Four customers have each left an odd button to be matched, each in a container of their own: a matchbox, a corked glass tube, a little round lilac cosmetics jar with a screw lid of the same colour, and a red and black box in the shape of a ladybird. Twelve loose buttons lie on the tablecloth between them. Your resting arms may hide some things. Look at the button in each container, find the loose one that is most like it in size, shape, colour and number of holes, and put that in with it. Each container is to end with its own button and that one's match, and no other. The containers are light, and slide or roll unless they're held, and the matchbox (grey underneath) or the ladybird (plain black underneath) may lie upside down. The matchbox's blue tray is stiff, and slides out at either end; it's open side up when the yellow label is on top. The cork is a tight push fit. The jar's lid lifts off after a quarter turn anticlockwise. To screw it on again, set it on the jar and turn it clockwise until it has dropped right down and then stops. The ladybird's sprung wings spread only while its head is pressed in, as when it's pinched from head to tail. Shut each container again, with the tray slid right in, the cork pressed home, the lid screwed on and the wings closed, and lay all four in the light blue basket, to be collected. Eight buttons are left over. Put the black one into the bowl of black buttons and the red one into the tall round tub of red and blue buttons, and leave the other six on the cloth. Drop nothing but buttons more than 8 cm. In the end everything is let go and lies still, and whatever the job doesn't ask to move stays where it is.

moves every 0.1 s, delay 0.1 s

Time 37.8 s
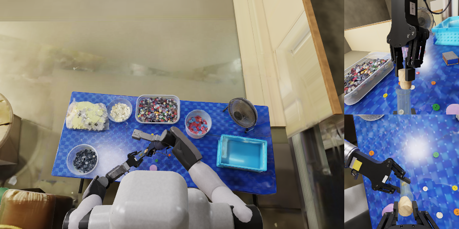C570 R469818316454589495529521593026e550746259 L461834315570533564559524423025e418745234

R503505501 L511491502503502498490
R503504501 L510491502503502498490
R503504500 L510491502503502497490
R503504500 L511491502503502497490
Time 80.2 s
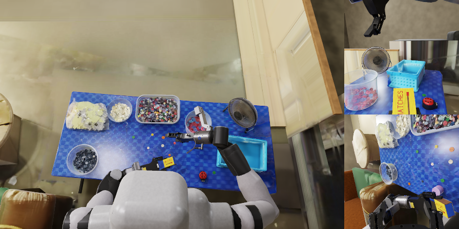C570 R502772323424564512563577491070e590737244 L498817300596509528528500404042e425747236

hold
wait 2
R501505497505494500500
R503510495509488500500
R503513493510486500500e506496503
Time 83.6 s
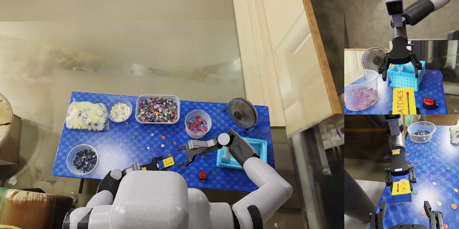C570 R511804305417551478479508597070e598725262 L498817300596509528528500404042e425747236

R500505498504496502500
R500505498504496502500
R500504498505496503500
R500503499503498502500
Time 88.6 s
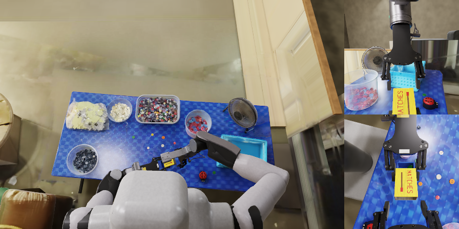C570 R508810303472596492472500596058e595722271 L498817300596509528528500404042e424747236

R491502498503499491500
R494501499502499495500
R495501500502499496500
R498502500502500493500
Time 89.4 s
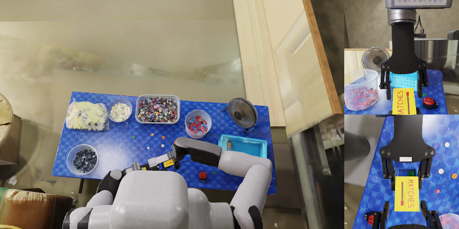C570 R504812301491600497472500596058e585725279 L498817300596509528528500404042e424747236

hold
hold
hold
R500500501500500500460
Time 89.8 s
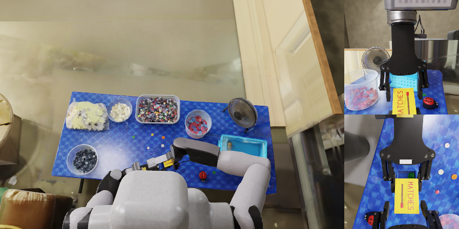C570 R504813301491600498472500596058e584725280 L498817300596509528528500404042e424747236

R500500500500500500460
R500499500500500500460
R500499500500500500460
R500500500500500500460
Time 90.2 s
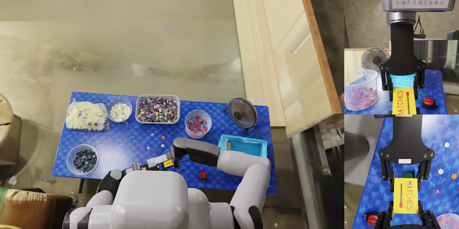C570 R504813302491600498472500596042e584725280 L498817299596509528528500404042e424747236

R500500500500500500460
hold
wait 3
L499500500500500500514
L499500500500500500512
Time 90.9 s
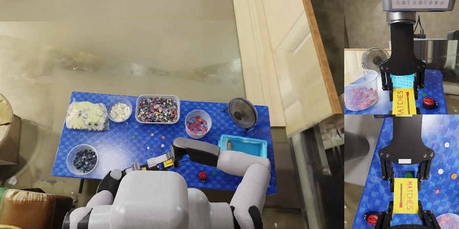C570 R504813302491600498472500596042e584725280 L498817299596509528528500404042e424747236

L500500500500500500509
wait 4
L497501499
L495502498
L495503498
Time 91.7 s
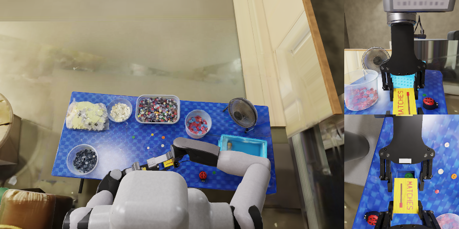C570 R504813302491600498472500596042e584725280 L498817299596509528528500404052e424747236

L495503498
L495503498
L495503498
L496503498
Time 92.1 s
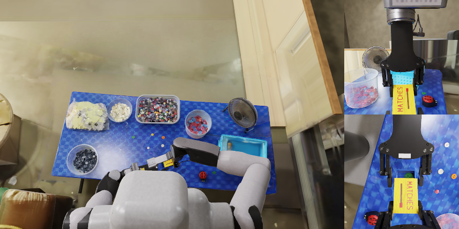C570 R504813302491600498472500596042e584725280 L496818299596509528528500404052e424747237

L496502499
L496502499
L496502498
L496503498
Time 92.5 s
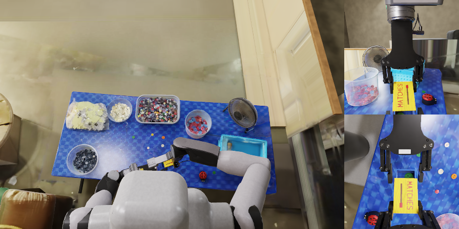C570 R504813302491600498472500596042e584725280 L494819298596509528528500404052e424747238

L496503498
L496502499
L497501499
hold
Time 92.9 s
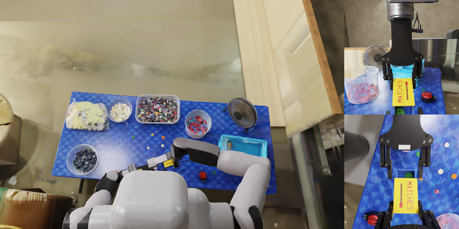C570 R504813302491600498472500596042e584725280 L493820298596509528528500404052e424747238

hold
hold
hold
L500500499500500500460
L500500500500500500460
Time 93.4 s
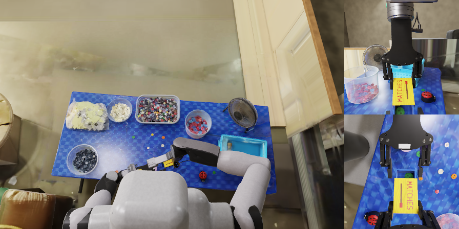C570 R504813302491600498472500596042e584725280 L492820298596509528528500404045e424747238

L500500500500500500462
L500500499500500500464
L500500499500500500464
L500500500500500500464
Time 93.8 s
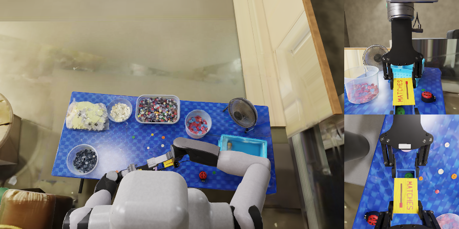C570 R504813302492600498472500596042e584725280 L492820298596509528528500404037e424747239

L499501499
L497502498
L496503498
L497503499
L497503499
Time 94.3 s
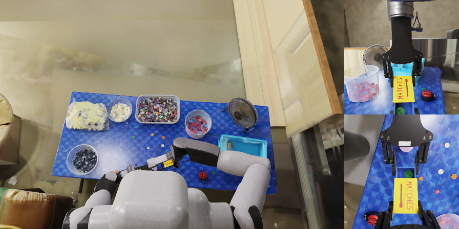C570 R504813301491600498472500596042e584725280 L491820297596509528528500404037e425747239

L497503498
L496503498
L496503498
L496503498
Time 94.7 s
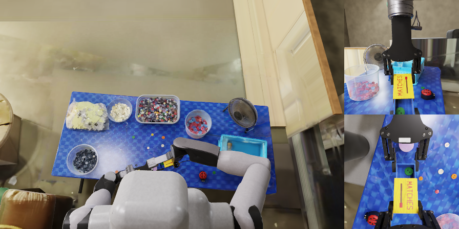C570 R504813301492600498472500596042e584725280 L489821297596509528528500404037e425747241

L497502498
L499501499
hold
hold
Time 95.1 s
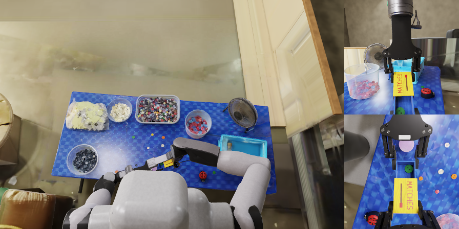C570 R504813301491600498472500596042e584725280 L489822297596509528528500404037e425747242

hold
L500501499499500500516
L500501499499500500516
L500500500500500500513
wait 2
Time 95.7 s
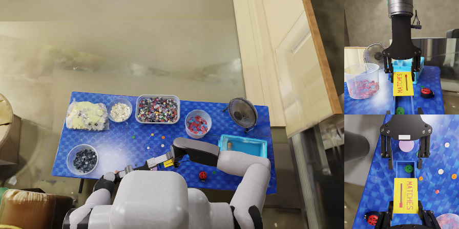C570 R504813301491600498472500596042e584725280 L489822297596509528528500404051e425747241

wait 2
L495496498
L491493497
L488492496
L489491496
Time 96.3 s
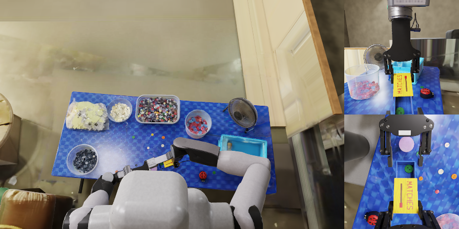C570 R504813301491600498472500596042e584725280 L487820296596509528528500404051e422746238

L488491496
L492494497
L497498498
Le495498503
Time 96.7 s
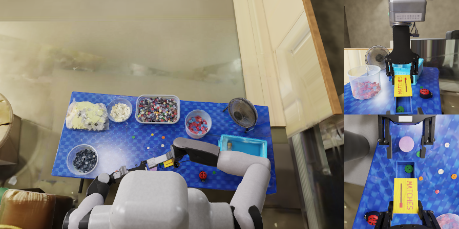C570 R504813301491600498472500596042e584725280 L483817295596509528528500404051e418745234

Le495499503
hold
hold
hold
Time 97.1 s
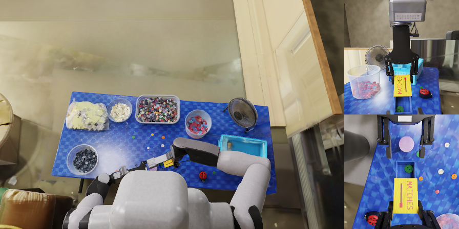C570 R504813301491600498472500596042e587725277 L483817295595509528528500404051e417745234

R512499498499502501490e511501490
R543497495498506502490e536499466
R574495492499508500490e554491447
R571496492500507497490e545487453
R535498493499503498490e520492477
